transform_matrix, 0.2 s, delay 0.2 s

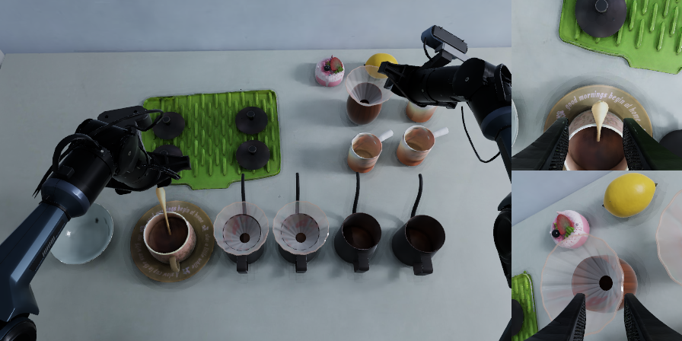R 540 -214 151, 55 31 -77, -15 -88 -46, 27. L 321 240 162, 23 5 -97, 23 -97 0, 40. Camera -1 6 862, 44 6 -90, 5 -100 -4
right matrix: 0.821 -0.151 0.551 0.540 -0.370 -0.876 0.311 -0.214 0.435 -0.459 -0.775 0.151; gripper: 0.027
left matrix: 0.947 0.229 0.225 0.321 0.223 -0.973 0.054 0.240 0.231 -0.001 -0.973 0.162; gripper: 0.040

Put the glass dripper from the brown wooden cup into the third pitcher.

right matrix: 0.823 -0.153 0.548 0.545 -0.366 -0.879 0.305 -0.218 0.435 -0.451 -0.779 0.152; gripper: 0.028
left matrix: 0.947 0.229 0.225 0.321 0.223 -0.973 0.053 0.240 0.231 0.000 -0.973 0.162
